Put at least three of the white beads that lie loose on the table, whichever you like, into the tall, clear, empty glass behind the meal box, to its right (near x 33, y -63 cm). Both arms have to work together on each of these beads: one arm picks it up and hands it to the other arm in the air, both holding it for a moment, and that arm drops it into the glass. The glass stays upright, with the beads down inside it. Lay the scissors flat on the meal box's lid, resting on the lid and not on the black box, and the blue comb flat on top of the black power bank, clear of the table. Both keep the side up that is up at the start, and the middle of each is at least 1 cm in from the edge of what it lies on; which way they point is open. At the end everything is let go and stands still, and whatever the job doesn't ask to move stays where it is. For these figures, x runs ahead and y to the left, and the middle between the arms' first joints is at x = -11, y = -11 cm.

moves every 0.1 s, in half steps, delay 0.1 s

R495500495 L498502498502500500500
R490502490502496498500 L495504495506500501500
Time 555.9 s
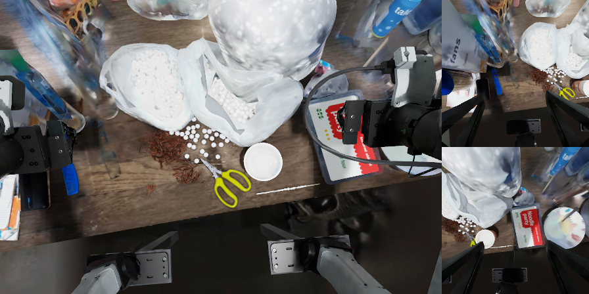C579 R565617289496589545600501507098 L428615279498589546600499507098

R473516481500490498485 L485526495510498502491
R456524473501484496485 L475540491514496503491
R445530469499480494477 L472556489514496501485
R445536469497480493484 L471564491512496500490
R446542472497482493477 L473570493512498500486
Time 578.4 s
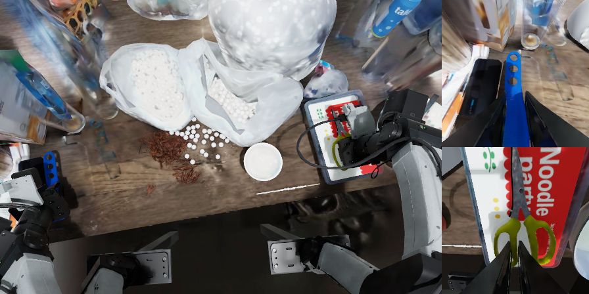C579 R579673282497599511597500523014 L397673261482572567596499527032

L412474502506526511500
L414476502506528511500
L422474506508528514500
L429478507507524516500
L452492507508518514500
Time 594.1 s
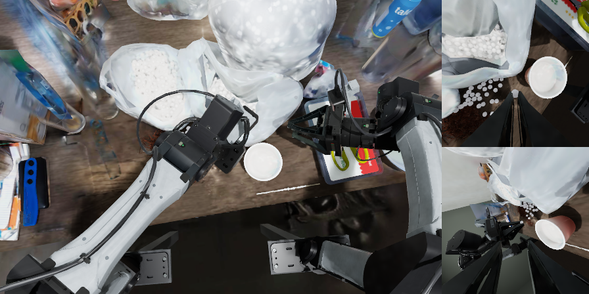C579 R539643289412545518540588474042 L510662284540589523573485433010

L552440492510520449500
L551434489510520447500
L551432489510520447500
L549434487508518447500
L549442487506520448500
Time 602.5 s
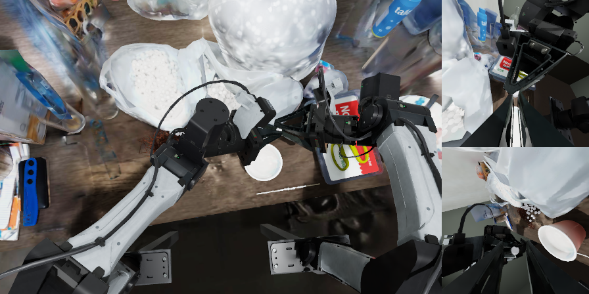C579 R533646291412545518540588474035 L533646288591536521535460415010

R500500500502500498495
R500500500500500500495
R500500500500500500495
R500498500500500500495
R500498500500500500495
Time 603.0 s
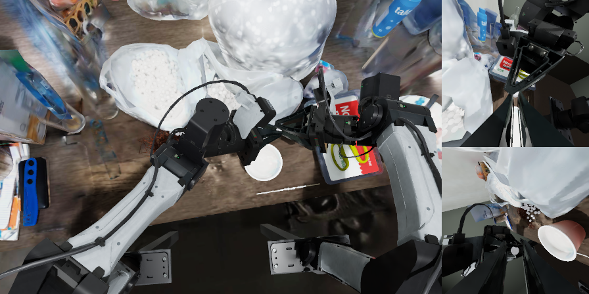C579 R533646291412545518540588474026 L533646288591536521535460415010

R502498502502500500495
R502498502502500500495
R500498502502500500495
R500498500502500500495
R500498500500500500495
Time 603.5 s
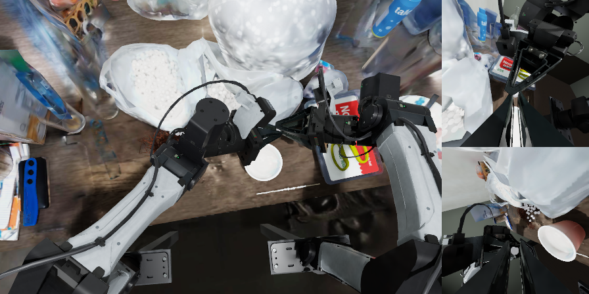C579 R533646291412545518540588474018 L533646288591536521535460415010

R500498500500502500495
R500498502500500500495
R500498500500502500495
R500496500500500500495
R498496500500500502495 L502496502
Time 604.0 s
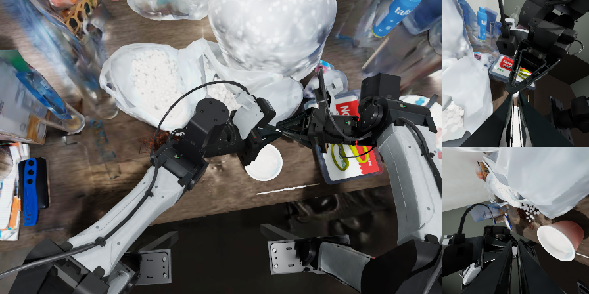C579 R533646291413546518541588474010 L533647288591536521535460416010

R498496500502500502495 L502496502
R498496502502500502495 L502496502
R498496500500500502495 L502496502
R498496500500500502508 L502496502
R498496502 L502496502
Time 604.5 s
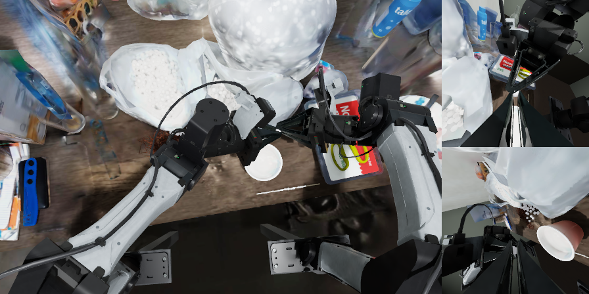C579 R533646291413546518541588474010 L533647288591536521535460416010

R498496502 L502496502
R498496502 L502496502
R498496500 L502496502
R498496500 L502496502
R498496502 L502496502
R498496502 L502496502
R498496500 L502496502
R498496500 L502496502
R498496500 L502496502
R498496502 L502496500
R498496502 L502496500
R500494502 L500494502502498500514
R500494502502500500500 L500494502502498500512
R510486510506502501500 L489488496504500499506
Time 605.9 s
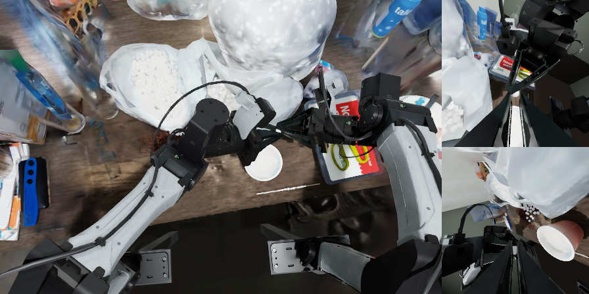C579 R533646291413546518541588474010 L533647287591536521535460415019

R523476521508502500500 L479484492507500497500
R535472529511500498500 L464488485
R549468542515502495500 L453502477502502502500
R559474544519504485500 L449516488497496516500
R563480542521504475500 L451522501493490527500
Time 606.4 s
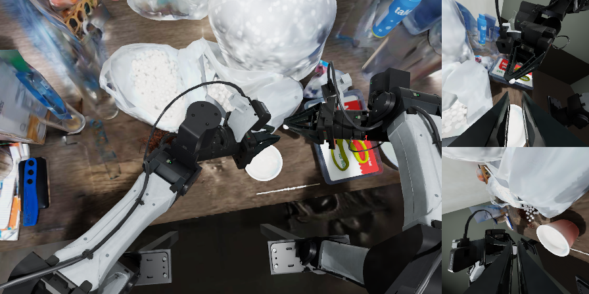C579 R539644294413546518541587473010 L529644285591537521536461415022

R573484542520508467500 L451522513496486534500
R584488540518510461500 L450510529503482537500
R591488535514512458500 L447512535504482542500
R594488532512512457500 L445524532502482545500
R596488532512512456500 L445532530499482547500
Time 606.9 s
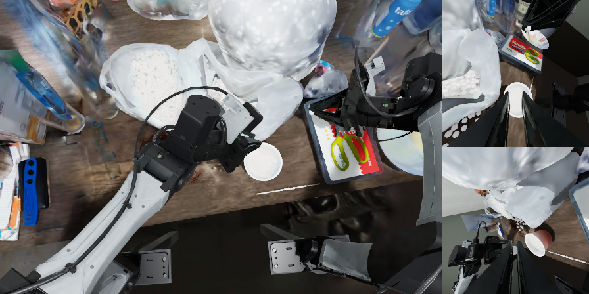C579 R554641301426561529557579477010 L520651285575563521552464422022

R597490535513512454500 L444540528497484548500
R597490539513512454500 L446548526495484550500
R596490542513512454500 L449550523495486550500
R597490549512514456500 L445548524493484550500
R596490551512518456500 L443548524492484551500
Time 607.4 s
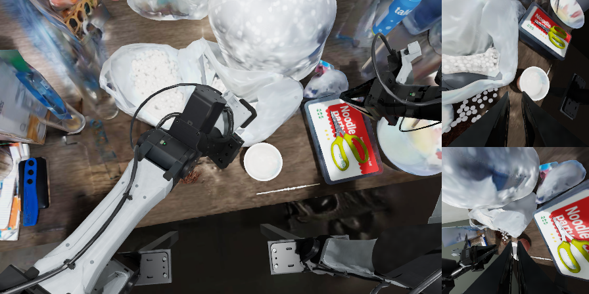C579 R570640308447576538574563478010 L511658286551584521567476430022

R596490553510518455500 L443548524490482551500
R594488552510520457509 L441548521490480551500
R593490558510520457500 L446554518493482548500
R591490560510520457500 L450558517494484544500
R585492565510520457500 L460574509494488533500
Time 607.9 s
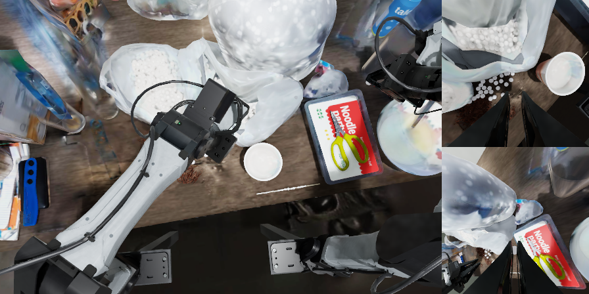C579 R585641319471583548587544476010 L502666289523596517577492437022

R581492568510520457500 L467586502493490525500
R578492570510520457500 L472584495495492517500
R574492571510520459500 L471588480491494517500
R572490573510518457500 L473570479489496514500
R572488571510518459500 L477550479490496512500
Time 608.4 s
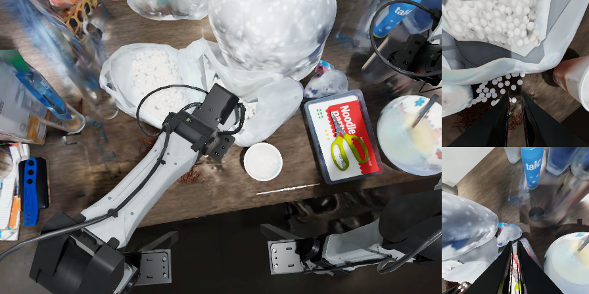C579 R599643332497584555593523470010 L500677290516597517579498439022

R554484549508514469500 L481538484492496511500
R551482542508514471500 L481534484492496509500
R551478542509512471500 L481534484492496509500
R550476546511512472500 L481534482492496509500
R536480533506508477500 L481532484492496509500
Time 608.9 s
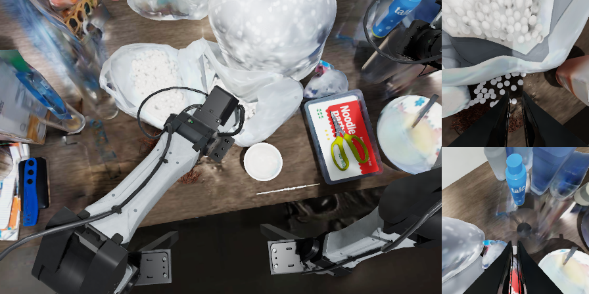C579 R608644341514581557593508465010 L500677290516597517579498439022

R531478528506508479500 L481532482492496509500
R529474528508508481500 L481530484492496509500
R526472525509506483500 L481530484492496509500
R521474520508506487500 L481530484492496509500
R515476517508504489500 L481530484492496509500
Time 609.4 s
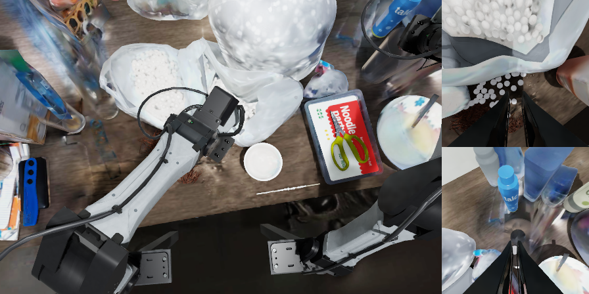C579 R611644344521580557593502463010 L500678290516597517579498439022

R510482512505504493500 L481530484492496509500
R506488509503504494500 L484526487494496509500
R505496507503504496500 L489516492495498505500
R505500505500504498500 L494508497
R504506503 L496504497
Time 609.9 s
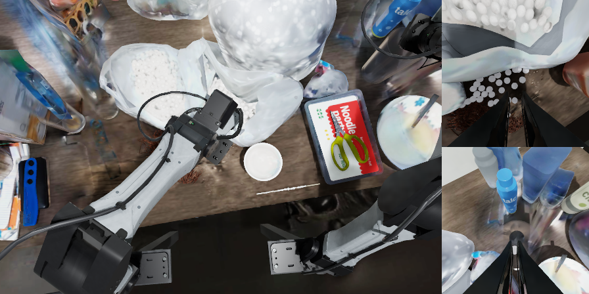C579 R612644344522579557593501463010 L498681289513598515580499440022

R504506503500506500500 L496504497
R504508503 L496504497
R504506503 L496504497
R504506503 L496504497
R504506503 L496504497
R504504503 L496502497
R504504503 L496502497
R504504503
